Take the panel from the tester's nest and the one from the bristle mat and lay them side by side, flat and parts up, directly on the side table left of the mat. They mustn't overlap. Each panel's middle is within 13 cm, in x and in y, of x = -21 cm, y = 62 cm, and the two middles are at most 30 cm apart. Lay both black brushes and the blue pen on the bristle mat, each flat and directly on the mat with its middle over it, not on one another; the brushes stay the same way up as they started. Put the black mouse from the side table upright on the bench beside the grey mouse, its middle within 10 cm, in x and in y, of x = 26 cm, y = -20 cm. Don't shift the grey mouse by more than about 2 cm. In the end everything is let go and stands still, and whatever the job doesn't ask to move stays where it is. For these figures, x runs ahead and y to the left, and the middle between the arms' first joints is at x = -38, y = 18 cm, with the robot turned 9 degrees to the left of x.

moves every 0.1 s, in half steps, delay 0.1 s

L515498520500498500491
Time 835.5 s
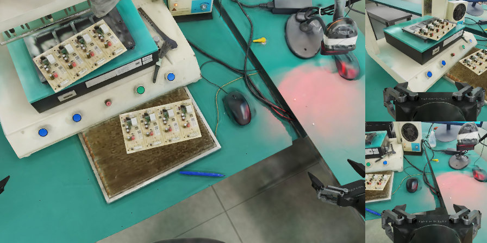C569 R593713305475560576596504529102e591669161 L396711307531557577593498464101e422682176

L529496542500498500491
L545492555500500500476
L546492559500498502481
L546492561500498502487e482510527
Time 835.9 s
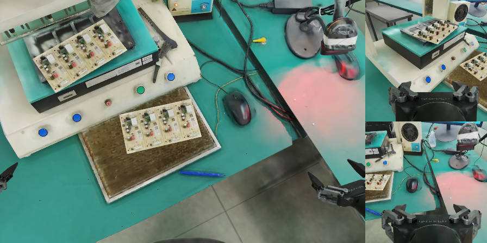C569 R593713305475560576596504529102e591669161 L404710317529557577594498466078e421684180

L533494541e480500513
L531494540500500500482
L537496551500498500482
L548490561502498502487
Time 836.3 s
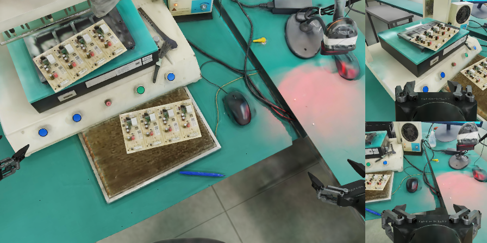C569 R593713305475560576596504529102e591669161 L411709327527557578595498468061e414683183

L533494541
L534504533496500503482e409430503
L538500549498498500483e400430522
L547500555496500503488
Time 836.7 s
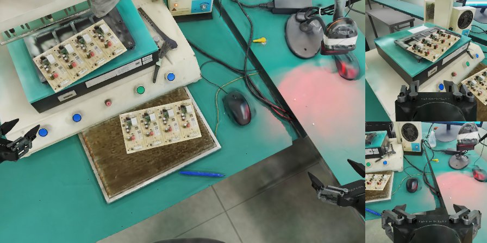C569 R593713305475560576596504529102e591669161 L417708335526557578595499470046e404677187

L534502537
L533498539500500502486
L538500549500498502486e450476557
L546496557500498502490e445472574
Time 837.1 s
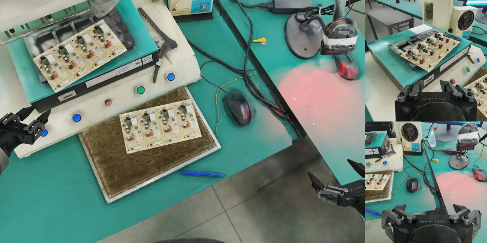C569 R593713305475560576596504529102e591669161 L425708346524558578596499471031e391671197

L531498540
L531500542500500500495
L535502551498498500495e473494573
L542498560e469486586
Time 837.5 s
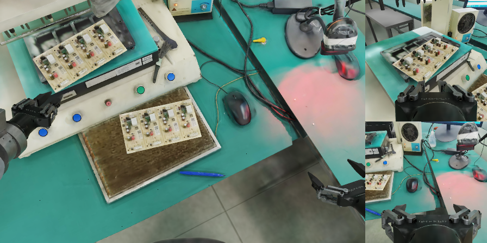C569 R593713305475560576596504529102e591669161 L433707356523558578596499472026e385669210

L527498542
L525502543500498502500
L529504552e495504570
L533502553500498500500e495500572
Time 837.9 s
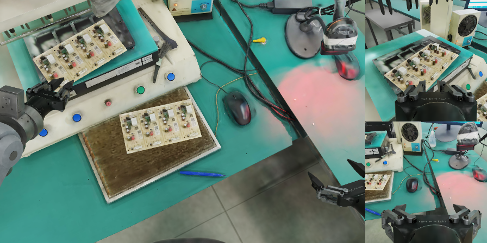C569 R593713305475560576596504529102e591669161 L438707364522558578596499473025e383669221

L522504545
L512502524
L507504521e491484530
L506506523e485476535
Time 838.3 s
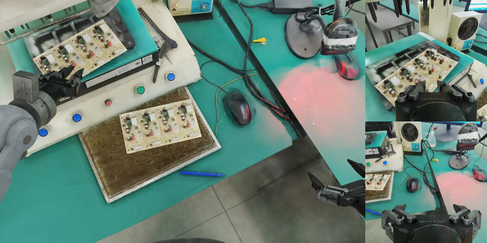C569 R593713305475560576596504529102e591669161 L442708370522558578596499474025e383670231

L500506526
L501506520500498500500
L503504518e492482526
L504504513e484468525
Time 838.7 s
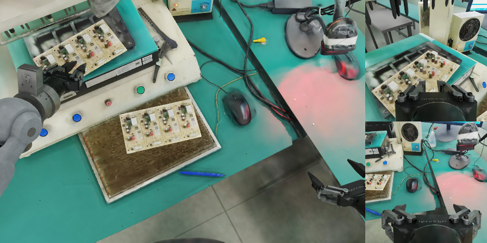C569 R593713305475560576596504529102e591669161 L444709374522558578597499474025e382667236

L496502513
L500502510
L500502512e491478520
L504502512e487472522
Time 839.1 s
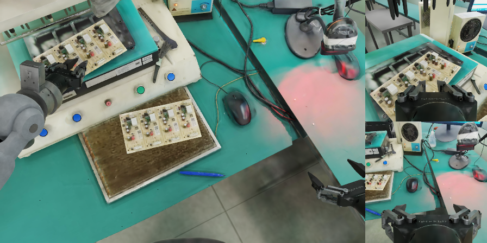C569 R593713305475560576596504529102e591669161 L444709376522558578597499474025e380664239

L495502507
hold
hold
hold
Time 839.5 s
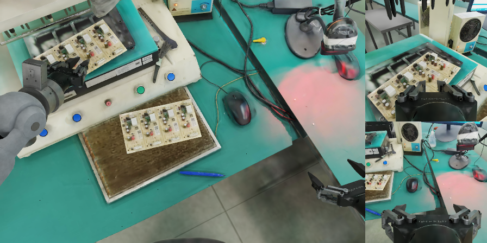C569 R593713305475560576596504529102e591669161 L444709377521558579597500474025e379661241

hold
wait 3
L503508516
L507516529
L511522531
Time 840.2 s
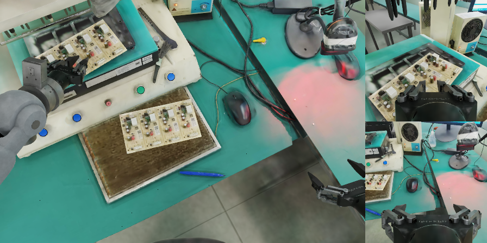C569 R593713305475560576596504529102e591669161 L444711380521558579597500475025e380661243

L508522525e503494534
L505514515e494478527
L497504507498498502475
L500500500498498502475
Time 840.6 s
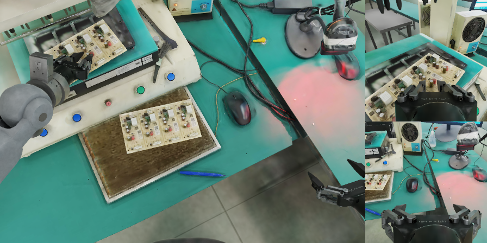C569 R593713305475560576596504529102e591669161 L444713384520559579597500475013e381662247

L504500499500500500485
L506500499500502498493
L506500499500502498493
L502500500500500500493
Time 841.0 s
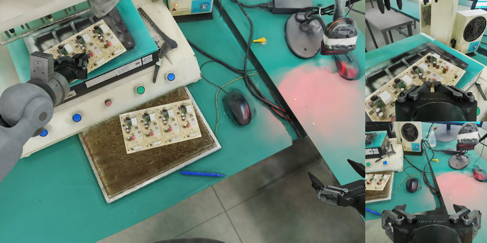C569 R593713305475560576596504529102e591669161 L445713384520559578597500475009e381661247

L502490500
L500480498
L498474488e482464499
L493470481e474452492
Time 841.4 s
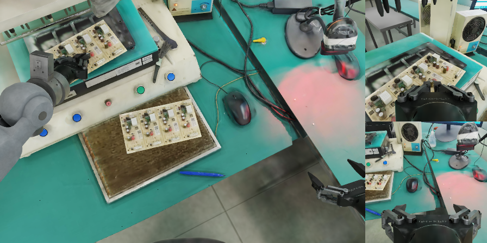C569 R593713305475560576596504529102e591669161 L445711382520559578597499475009e380660247

L496482487
L501492496
L500496502
L498496502
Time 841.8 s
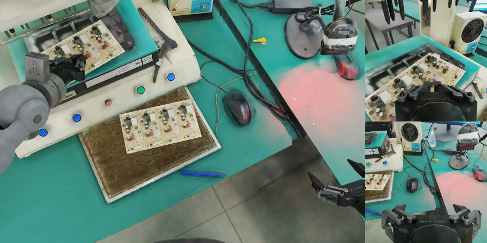C569 R593713305475560576596504529102e591669161 L444709381520559578597500475009e377654245

L498496502
L500496502
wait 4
L496494476
L492488453500502500493
L491486433
L494484428500506500493
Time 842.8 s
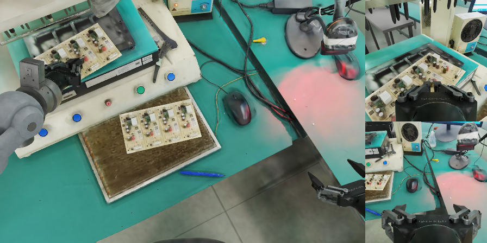C569 R593713305475560576596504529102e591669161 L442707373520559578597500475009e374648241

L496484426
L500490451
L500498451500504500493
L490500437
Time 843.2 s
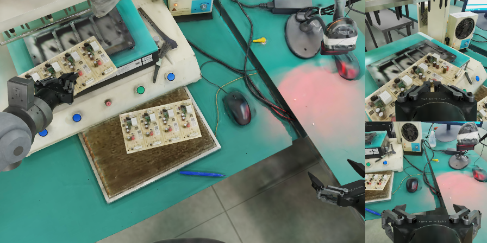C569 R593713305475560576596504529102e591669161 L441704362523558579596500472009e369632234

L483506422498504500493
L497506446
L490518449496504501493
L483524442498504500493
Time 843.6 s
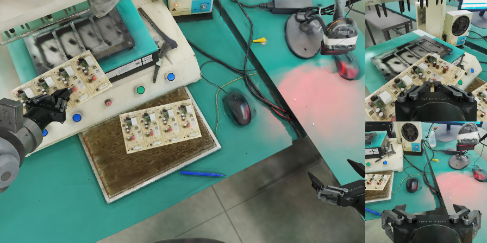C569 R593713305475560576596504529102e591669161 L437705350525558578595500470009e369614230

L472534430498504502493
L486524452
L484532454496502501493
L478536451498504498493
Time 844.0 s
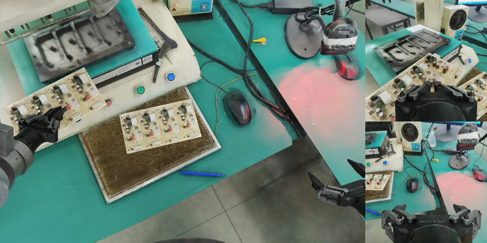C569 R593713305475560576596504529102e591669161 L434709341526557578595500468009e370604230

L468550440
L474536462
L477536461498502502493
L475540455
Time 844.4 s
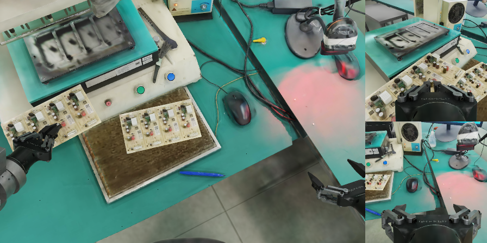C569 R593713305475560576596504529102e591669161 L430715333528557577594500466009e371600231

L464556443496502501493
L474538462
L472536464498502500493
L473540456
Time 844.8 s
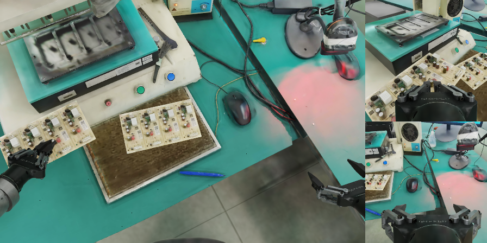C569 R593713305475560576596504529102e591669161 L425723324530558576593500464009e371600232

L464556443498502502493
L477540461
L474540466498502500493
L473544460
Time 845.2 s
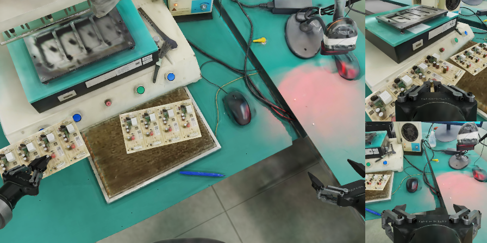C569 R593713305475560576596504529102e591669161 L420732315531558576593500462009e370603233

L467560447498502500493
L478542463
L481548473
L484554476498502500493
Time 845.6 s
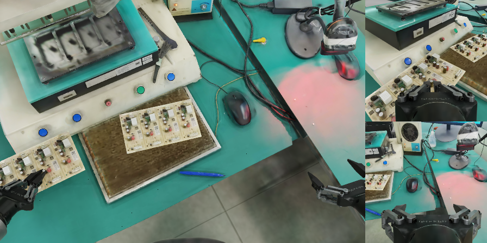C569 R593713305475560576596504529102e591669161 L416739309532557575592500461009e369608233

L483562470
L480548477
L490528485
L495526493
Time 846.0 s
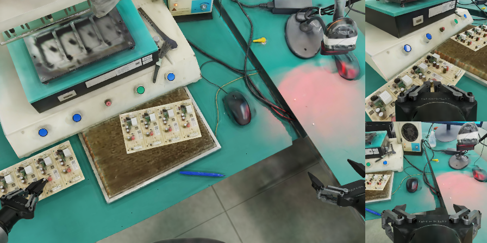C569 R593713305475560576596504529102e591669161 L413748305532559574592500460009e368616232

L500528498
L500530498
L498524498
L500518498
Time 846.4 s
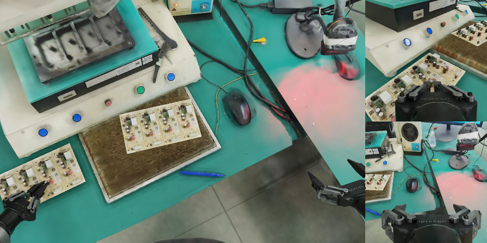C569 R593713305475560576596504529102e591669161 L413753305532559574592500460009e368619231

L500516498
L500514498
L500514498500502500493
L500514500
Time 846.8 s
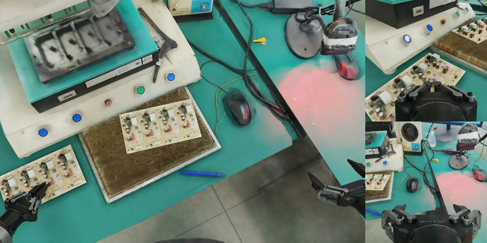C569 R593713305475560576596504529102e591669161 L414755305533559574592500460009e368622231

L500514500
L502510500500500500517
L502506498500500500517
L500504498500500500514
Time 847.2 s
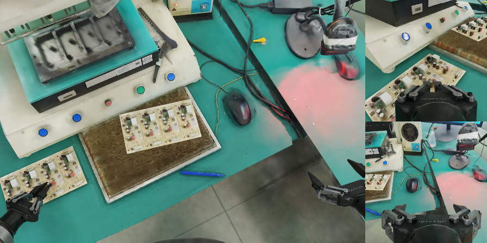C569 R593713305475560576596504529102e591669161 L414756305533558574591500459020e368624231

L500504498498500500505
L500504498
hold
hold
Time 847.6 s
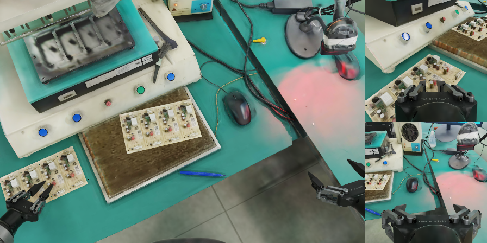C569 R593713305475560576596504529102e591669161 L414756305533558574591500459024e368622231

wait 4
L499476494
L498450490
L525450504
L557466517500502500500
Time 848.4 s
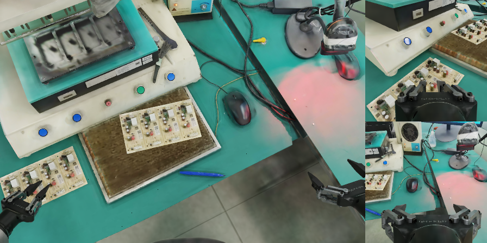C569 R593713305475560576596504529102e591669161 L414750304532560574592501460024e368618231

L577468524502506498500
L545478517
L544488519
L553494524498502502500
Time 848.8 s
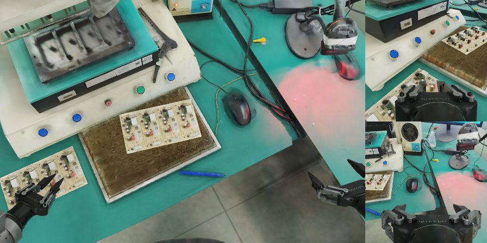C569 R593713305475560576596504529102e591669161 L424747308534560573590501457024e368617231

L576486532500506498500
L554488524
L553492524
L559496527500504500500
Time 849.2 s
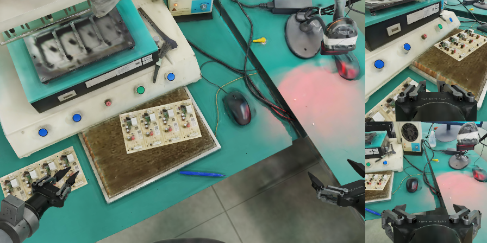C569 R593713305475560576596504529102e591669161 L435746312535560571589500455024e368622231

L576490532
L551490524
L554490522502504498500
L559494527500504500500
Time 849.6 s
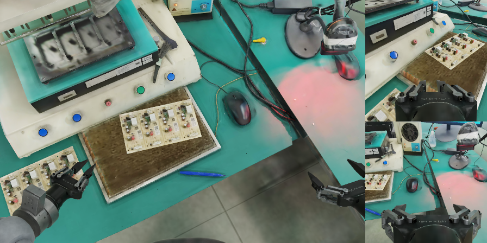C569 R593713305475560576596504529102e591669161 L449745318538560570588500452024e369630231

L572490533500504500500
L553490524
L551490524502504500500
L557494527
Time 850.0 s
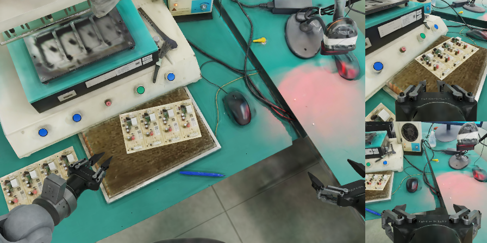C569 R593713305475560576596504529102e591669161 L458744322539561569587501450024e370638231

L572490533502504498500e518574497
L551492524e515554493
L548494523500502498500
L557496527498504500500
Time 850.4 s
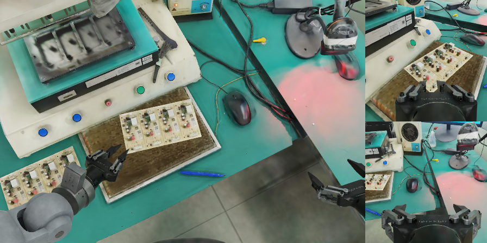C569 R593713305475560576596504529102e591669161 L470743326541561568585500448024e373650232

L570490533
L545492527502502500500
L547498525502504500500
L551504528
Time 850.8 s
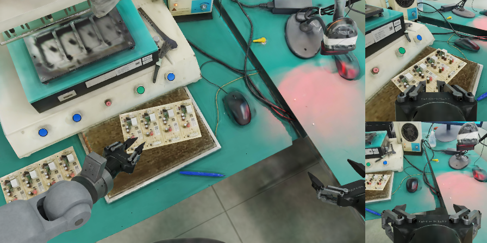C569 R593713305475560576596504529102e591669161 L481742332543561567584500446024e378661235

L557502527500502500500e537564514
L544502523e532550513
L525502516
L515508516500502500500
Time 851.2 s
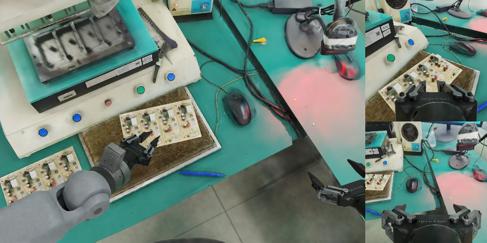C569 R593713305475560576596504529102e591669161 L491742336544561566583500444024e384670238

L512516514
L513516516
L512516510
L508512511
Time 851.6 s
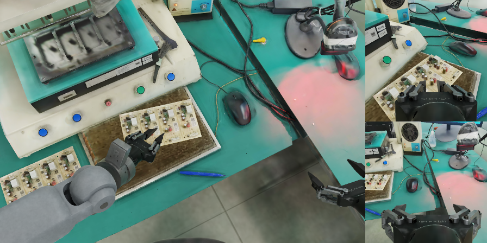C569 R593713305475560576596504529102e591669161 L493745339545561565583500444024e386673240

L507510507
L507508507
L507508507
L507508507
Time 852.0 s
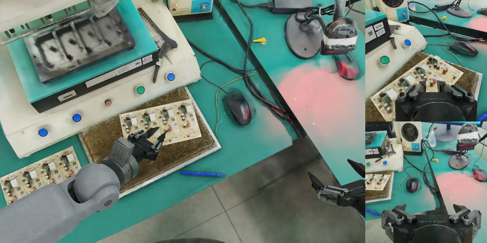C569 R593713305475560576596504529102e591669161 L494746340545561565583500444024e388674240

L507508505
L505506503
Le499496508
hold
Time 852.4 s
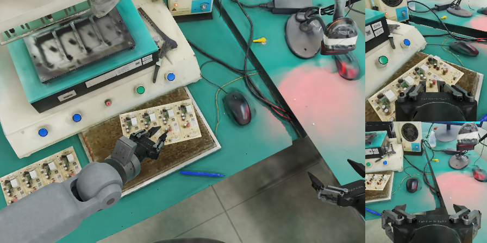C569 R593713305475560576596504529102e591669161 L496747341545561565583499444024e389675241

hold
L496500501
L496500503
hold
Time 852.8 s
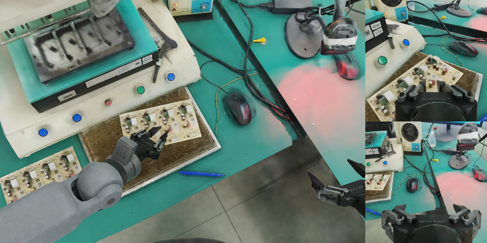C569 R593713305475560576596504529102e591669161 L495747341545561565583500444024e389675242

hold
hold
L503512504
L508524509
L512530510
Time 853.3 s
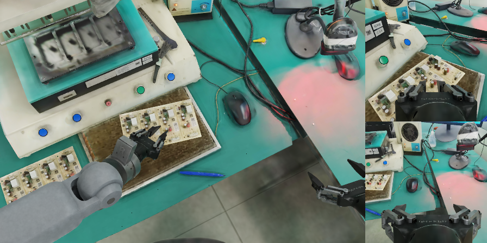C569 R593713305475560576596504529102e591669161 L496749342544561566583500444024e389676242

L510526511
L505514505500502500476
L504506501500502500476
L504500499500502500485
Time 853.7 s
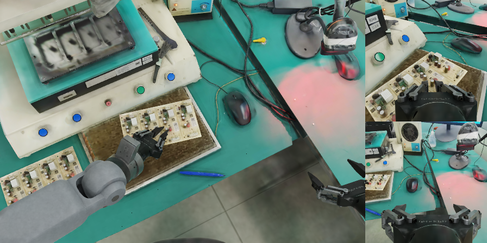C569 R593713305475560576596504529102e591669161 L497752343545561565582500443008e391678243

L502500500500500500493
L502500500500500500493
L502500500500500500493
L502480500
L502462500
L502440502
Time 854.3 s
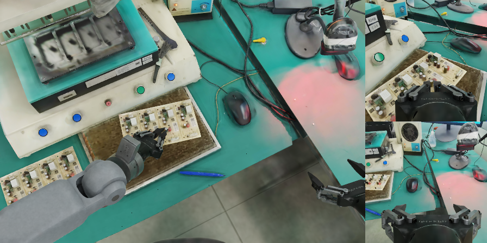C569 R593713305475560576596504529102e591669161 L497749342544562565583500444009e390676244

L503430504
L505450503
L505476503
L500496500
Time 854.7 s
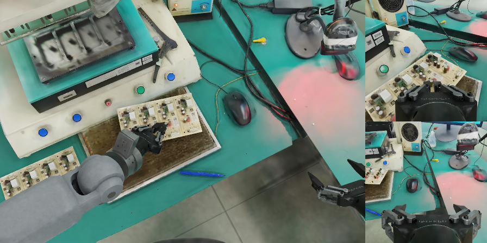C569 R593713305475560576596504529102e591669161 L497741343545561565582500443009e388674243

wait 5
L488488488
L476478476
L461482460500496500493
L457490450
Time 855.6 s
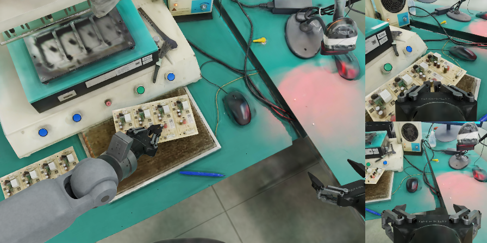C569 R593713305475560576596504529102e591669161 L492738339544561566583500445009e384669240

L454498443500496500493
L472498466
L472498464500498500493
L460498456500496500493
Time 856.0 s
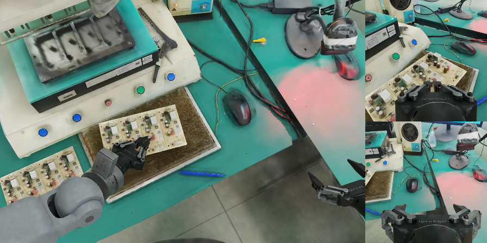C569 R593713305475560576596504529102e591669161 L483738329542561567585500447009e377659234

L448504444
L472500462
L470500462498498500493
L460498454500496498493
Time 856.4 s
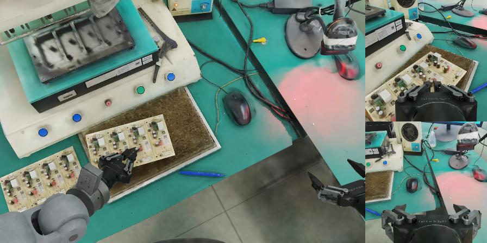C569 R593713305475560576596504529102e591669161 L476737322541561568586500448009e373650231

L448504442500496500493
L469504458e488458486
L469504460498496500493
L460498456
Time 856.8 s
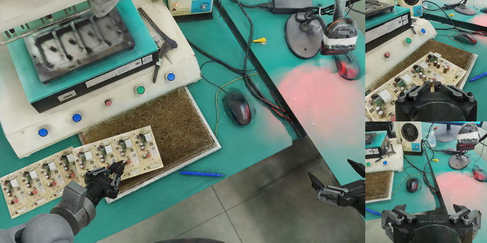C569 R593713305475560576596504529102e591669161 L467737313539560570587500451009e370637229

L448504444498496502493
L467504461
L467506461498498500493
L458504454500496500493
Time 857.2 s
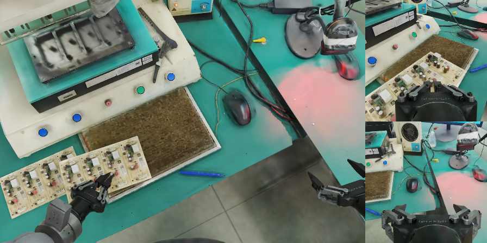C569 R593713305475560576596504529102e591669161 L460737306538560570588500453009e369628229

L446512440
L465508459
L461512462498496502493
L456512454
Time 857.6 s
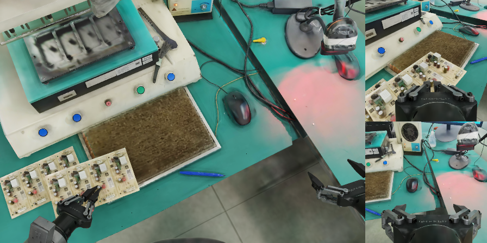C569 R593713305475560576596504529102e591669161 L452738297536560571589500455009e368620231

L446520440498496500493
L461514462
L461520462498496502493
L454520457
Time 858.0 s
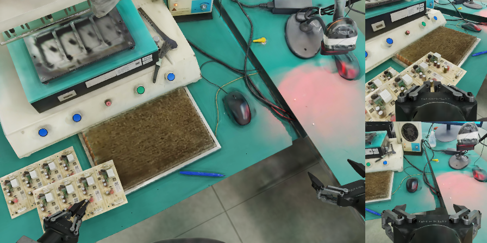C569 R593713305475560576596504529102e591669161 L445740289534560572590500457009e368617233

L444530442496496503493
L460520464
L464524463498496502493
L461528462
